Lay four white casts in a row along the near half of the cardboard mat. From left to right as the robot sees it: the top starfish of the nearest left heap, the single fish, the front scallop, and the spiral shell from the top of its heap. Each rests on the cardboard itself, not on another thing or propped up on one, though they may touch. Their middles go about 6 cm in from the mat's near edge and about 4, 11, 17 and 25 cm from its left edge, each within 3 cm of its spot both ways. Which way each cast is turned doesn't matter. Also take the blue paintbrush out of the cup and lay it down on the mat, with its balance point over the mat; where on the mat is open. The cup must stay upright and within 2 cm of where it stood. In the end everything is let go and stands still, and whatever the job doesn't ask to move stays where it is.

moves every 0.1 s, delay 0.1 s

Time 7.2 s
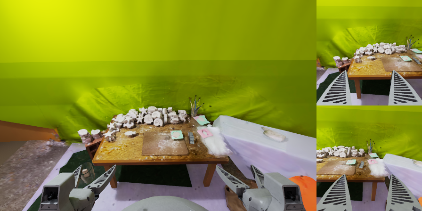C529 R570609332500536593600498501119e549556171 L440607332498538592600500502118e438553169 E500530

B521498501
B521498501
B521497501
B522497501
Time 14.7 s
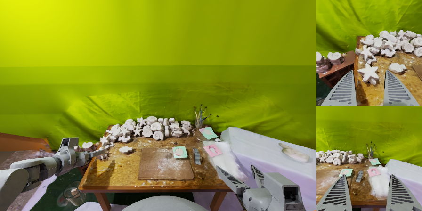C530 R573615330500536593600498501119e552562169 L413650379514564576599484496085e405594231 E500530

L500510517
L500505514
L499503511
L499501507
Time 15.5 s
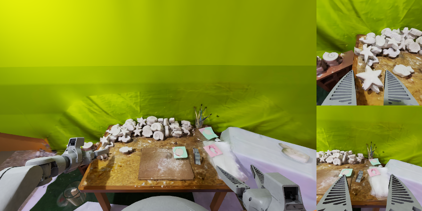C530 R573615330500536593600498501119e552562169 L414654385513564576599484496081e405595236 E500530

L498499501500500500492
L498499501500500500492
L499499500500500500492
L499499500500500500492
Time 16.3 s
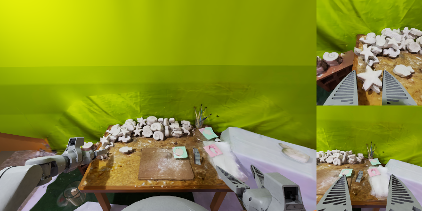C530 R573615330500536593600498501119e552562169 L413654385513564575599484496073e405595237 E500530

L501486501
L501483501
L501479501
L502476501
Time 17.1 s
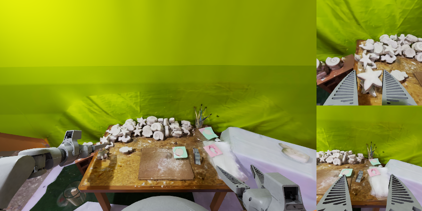C530 R573615330500536593600498501119e552562169 L413643385513564576599484496073e403594238 E500530

L501502499
L502501500
L501501500
hold
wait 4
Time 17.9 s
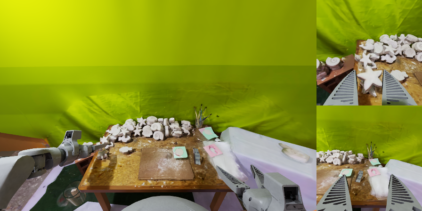C530 R573615330500536593600498501119e552562169 L414644385514564576599484495073e402593238 E500530

hold
L512500497500504500500
L524500494500509500500
L532499491500513500500
L534499491500515501500
L528499492500513501500
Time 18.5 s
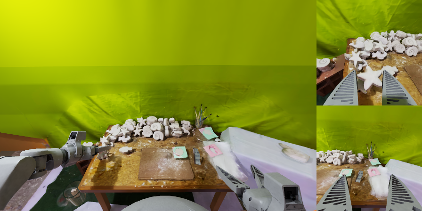C530 R573615330500536593600498501119e552562169 L426644382526564572597483480073e399590238 E500530

L526500493501512501500
L530501491500514501500
L525501492500512501500e487485506
L523499494500512501500
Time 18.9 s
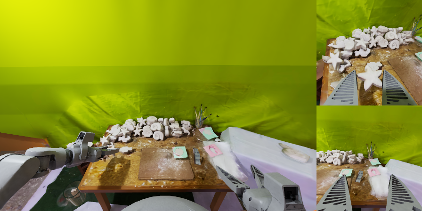C530 R573615330500536593600498501119e552562169 L439644378540564566591484461073e394584240 E500530

L531500492500514500500
L525498495501512500500
L524497496501512501500
L529498494501514501500
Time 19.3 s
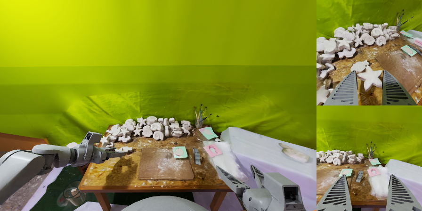C530 R573615330500536593600498501119e552562169 L451645375550564558583483447073e390580244 E500530

L524496496501512501500
L523496497501512501500
L529497495501514501500
L524496498502512501500
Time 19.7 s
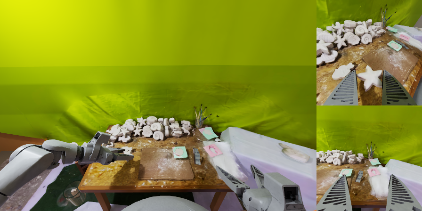C530 R573615330500536593600498501119e552562169 L465646370562564546570483430073e389577252 E500530

L524494499502512501500
L529496496501514500500
L525495498501512500500
L522500501502510501500
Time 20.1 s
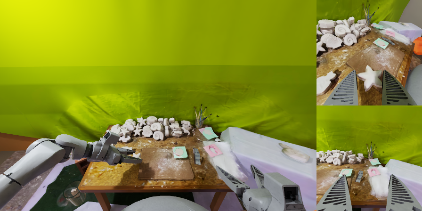C530 R573615330500536593600498501119e552562169 L475646367568564535558482420073e389575259 E500530

L523506499502510501500
L521506499501509500500
L513501502501506500500
L505504505
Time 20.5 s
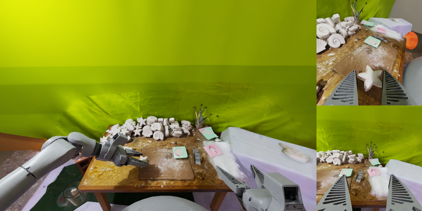C530 R573615330500536593600498501119e552562169 L483650365572564527548483414073e391576265 E500530

L501509504
L501510502
L501508501
L501507501
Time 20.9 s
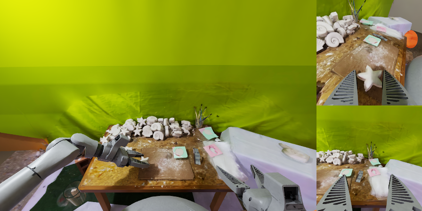C530 R573615330500536593600498501119e552562169 L484654366572564527547484413073e392577266 E500530

L501506501
L501505501
L500505501
L500505501
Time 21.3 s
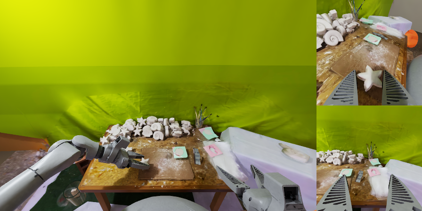C530 R573615330500536593600498501119e552562169 L484656366572564527547484413073e393578266 E500530

L500505501
L500503501
L500501501501501500514
L500500501501501500514
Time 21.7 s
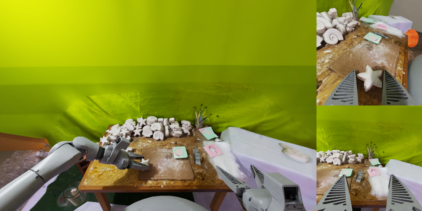C530 R573615330500536593600498501119e552562169 L484657366572564527547484413076e393578267 E500530

L500500501500500500510
hold
hold
hold
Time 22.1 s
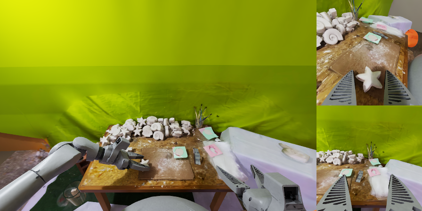C530 R573615330500536593600498501119e552562169 L483656366572564527547484413085e392577266 E500530

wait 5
L494487498
L487475495
L488469505501495500507
L492470515502490500507
L502480524503487500500
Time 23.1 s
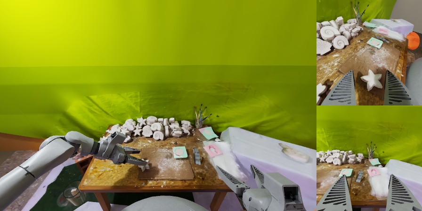C530 R573615330500536593600498501119e552562169 L479645370569563534554486417090e391577264 E500530

L510491528503486500500
L513494523502489499500
L513492525503489498500
L513490532504487499500
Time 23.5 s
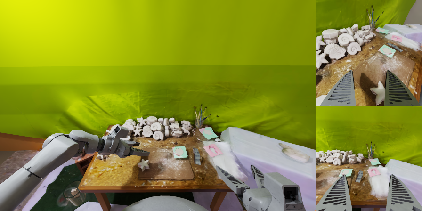C530 R573615330500536593600498501119e552562169 L481643381561562549568490427090e395582263 E500530

L513491526503489499500
L513491527503489499500
L512492531503486499500
L514492526503489499500
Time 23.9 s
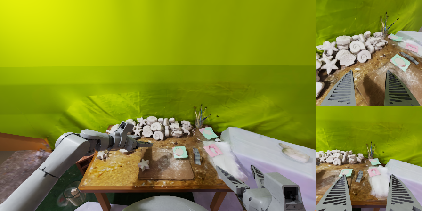C530 R573615330500536593600498501119e552562169 L484640394551560562581493441090e404590266 E500530

L515491526503489499500
L513491532504487499500
L513492526503489499500
L513495527503489499500
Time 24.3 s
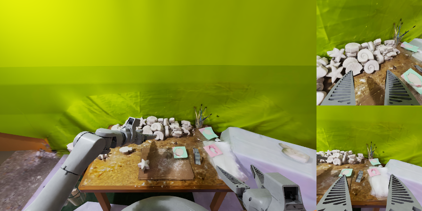C530 R573615330500536593600498501119e552562169 L488637407538556574590495457090e417598271 E500530

L512496531503489499500
L514495529503490499500
L509495521502493499500
L509500516501497499500
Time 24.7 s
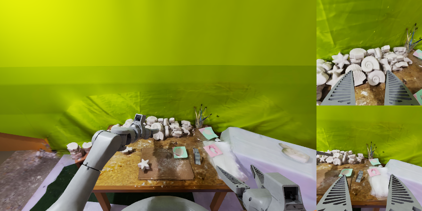C530 R573615330500536593600498501119e552562169 L491637416529554579595496468090e426600275 E500530

L506505515
L505505514
L503503512501499500500
L504502509e507500504
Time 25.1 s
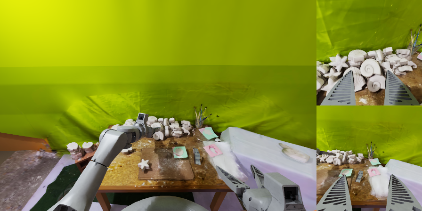C530 R573615330500536593600498501119e552562169 L493639421528554580595496469090e429600278 E500530

L503502507
L504502505
L502501506
L503501505501499500500
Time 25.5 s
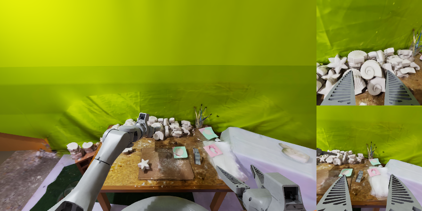C530 R573615330500536593600498501119e552562169 L493640423528553580595496470090e431600280 E500530

L503501505
L503502504
L501501503
L501499502
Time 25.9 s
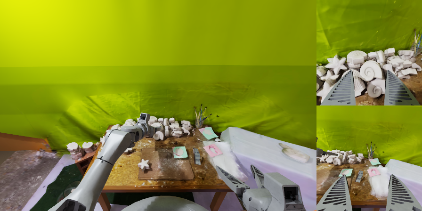C530 R573615330500536593600498501119e552562169 L494641425527553580595496471090e432600281 E500530

hold
hold
hold
hold
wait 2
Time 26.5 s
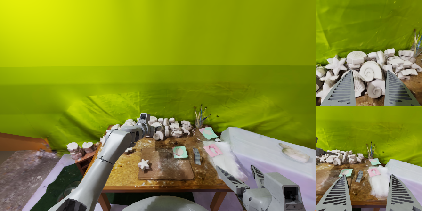C530 R573615330500536593600498501119e552562169 L494641425527553581595496470090e434600281 E500530

hold
L504507506500495499500
L508513511500490499500
L513513512499494499500
L511509514
L503505513
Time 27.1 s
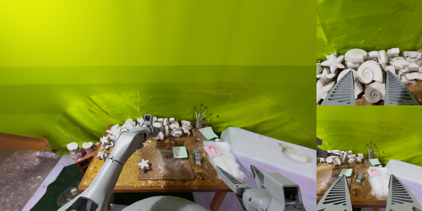C530 R573615330500536593600498501119e552562169 L496646430520553582598496479090e439600283 E500530

L503503509
L503502506
L502501504
L502500501501500500495
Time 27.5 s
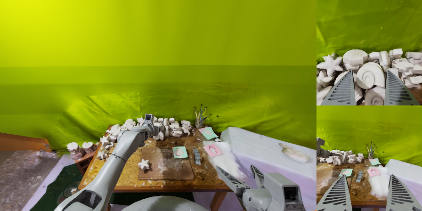C530 R573615330500536593600498501119e552562169 L497647433520553582598496479090e440598286 E500530

L501500500500500500495
L501501499500500499492
L500502499500500500492
L500501499500500500492
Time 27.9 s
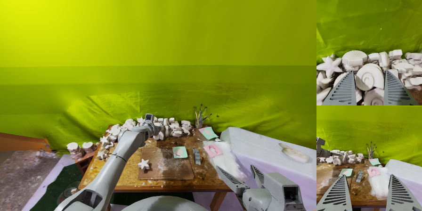C530 R573615330500536593600498501119e552562169 L498647433520552583598496479080e441598286 E500530

L500502499499500500492
L500501499499500500492
L500501499500500500495
L500501499500500500495
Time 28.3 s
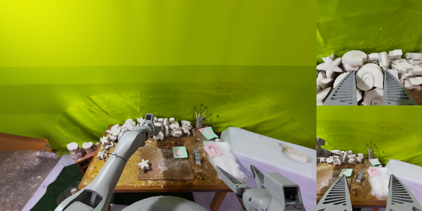C530 R573615330500536593600498501119e552562169 L498647433520552583598496479078e441598286 E500530

L500497500500500500506
L499494500
L499484500
L499475501
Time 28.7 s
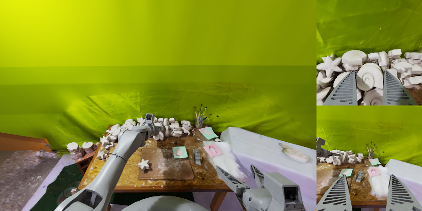C530 R573615330500536593600498501119e552562169 L498645432520553582598496479073e441598286 E500530

L500467502501500499492
L500462503501500499495
L500474503501500500492
L500500500500500500492
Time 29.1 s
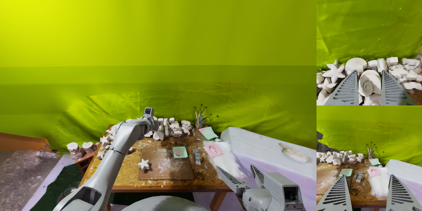C530 R573615330500536593600498501119e552562169 L497635432520553582598496479065e440597287 E500530

L500500500500500500492
L500497500500500500492
L501495501501500500492
L501495502501500500492
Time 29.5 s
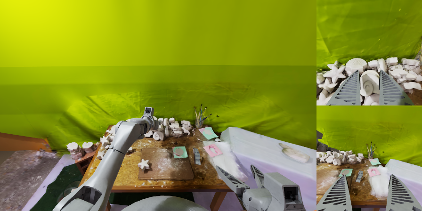C530 R573615330500536593600498501119e552562169 L497636432520554582598496479050e441597287 E500530

L501495502501500500492
L501496502501500500492
L501496502501500500492
L501496502501500500492
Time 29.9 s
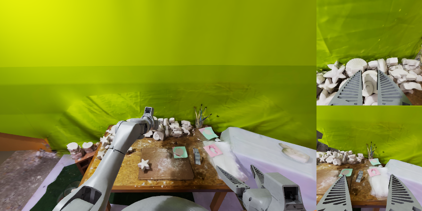C530 R573615330500536593600498501119e552562169 L497635432520553582598496479039e441597287 E500530

L500497501500500500492
L500498501500500500492
L500500500500500500492
L500501499500500500492
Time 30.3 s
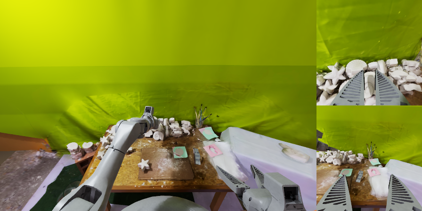C530 R573615330500536593600498501119e552562169 L497634432520553582598496479026e441597288 E500530

L500501499500500500492
L500501500500500500492
L500501500500500500492
L500501499500500500492
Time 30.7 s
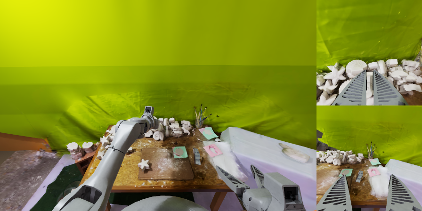C530 R573615330500536593600498501119e552562169 L497634433520553582598496479014e441597288 E500530

L500501499500500500494
L500501500500500500495
L500499500500500500495
hold
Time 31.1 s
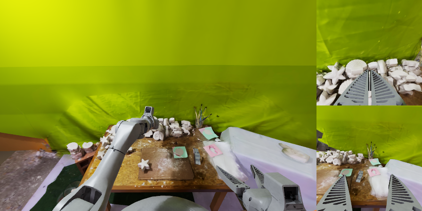C530 R573615330500536593600498501119e552562169 L497635432520553582598496479000e440597287 E500530

hold
hold
L498506494500501501540
L496510489500501501540
L496511489500501501540
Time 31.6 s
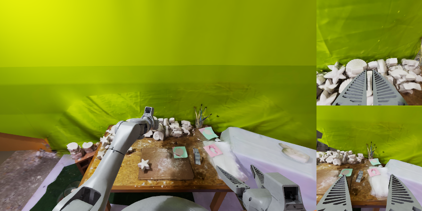C530 R573615330500536593600498501119e552562169 L497636430520553582598497478034e440598286 E500530

L498508491501501501540
L498507492501501501540
L497507492500501501532
L497506494500501501517
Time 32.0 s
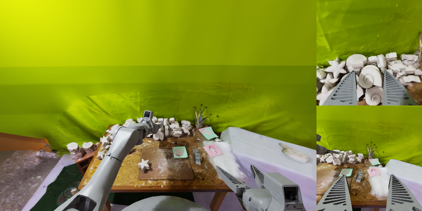C530 R573615330500536593600498501119e552562169 L496639427521553582597498477086e438600283 E500530

L498505495500501501507
L498504496
L498503496
L499504496
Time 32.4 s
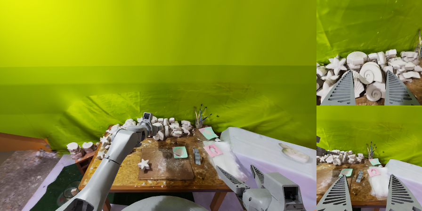C530 R573615330500536593600498501119e552562169 L495641425521553582597498476092e437600281 E500530

L499504496501501501500
L499502498
hold
hold
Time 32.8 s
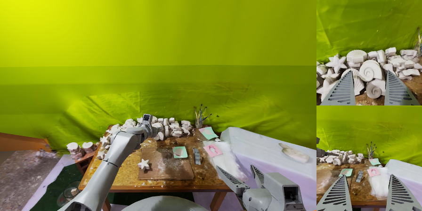C530 R573615330500536593600498501119e552562169 L495642424521553582597499476092e436601280 E500530

hold
L503506505500503500500
L506513510500506501500
L503513515500503501500
L501509518
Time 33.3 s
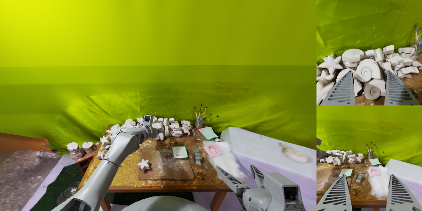C530 R573615330500536593600498501119e552562169 L497646427525553581596500471092e435599283 E500530

L503505514
L504502510
L503501507
L502500505
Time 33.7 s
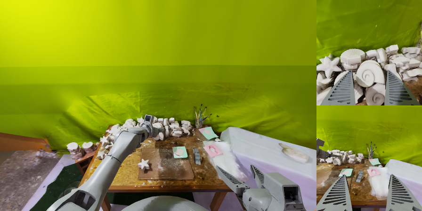C530 R573615330500536593600498501119e552562169 L498648431525553581596500471092e436597286 E500530

L501500503501501500495
L501499501501501500495
L499500501500500500492
L499501500500499500492
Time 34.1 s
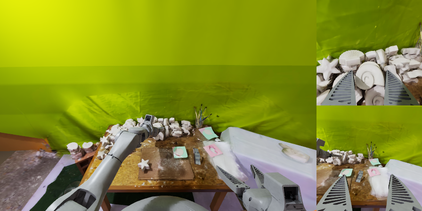C530 R573615330500536593600498501119e552562169 L498648432525552581595500470085e436597287 E500530

L499501500500500500492
L499501500500500500492
L499500500500500500492
L499500500500500500495
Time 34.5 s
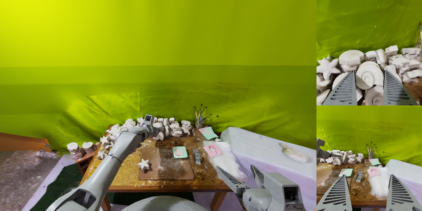C530 R573615330500536593600498501119e552562169 L498648432525552581595500470079e436597287 E500530

L499500500500500500495
L499497500500500500506
L499493500
L500484500
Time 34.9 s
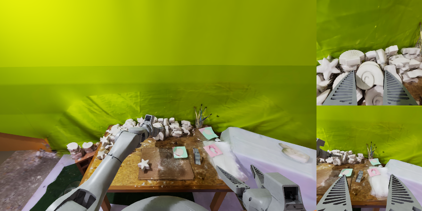C530 R573615330500536593600498501119e552562169 L498647431525553581595500470079e436597287 E500530

L500476501
L500468502
L500463502
L501475501
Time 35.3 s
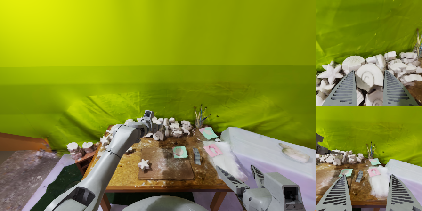C530 R573615330500536593600498501119e552562169 L498637431525553581595500470079e436596287 E500530

L502489501
L502497500
L502497501
L502497501
L502497500
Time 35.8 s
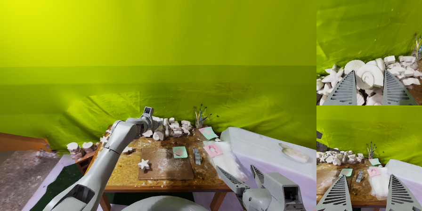C530 R573615330500536593600498501119e552562169 L498635432525552581595500470079e435596288 E500530

hold
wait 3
L506501491498504501500
L511502481497509503500
L516503473497514504500
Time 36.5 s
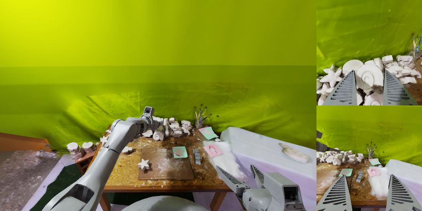C530 R573615330500536593600498501119e552562169 L501635428529555578594500465079e433595288 E500530

L517504470496516504500
L510503478497511504500
L509502479497511504500
L517504472496515504500
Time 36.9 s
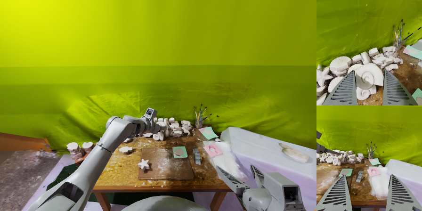C530 R573615330500536593600498501119e552562169 L508636417541560569585502447079e427592290 E500530

L510503480497511504500
L509502480497512504500
L515503472496516504500
L508501481498511504500
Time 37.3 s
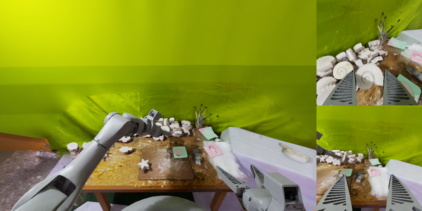C530 R573615330500536593600498501119e552562169 L515638406551566556572502431079e421586293 E500530

L508501482498511504500
L515504473496515504500
L508501482497511503500
L507500484498511504500
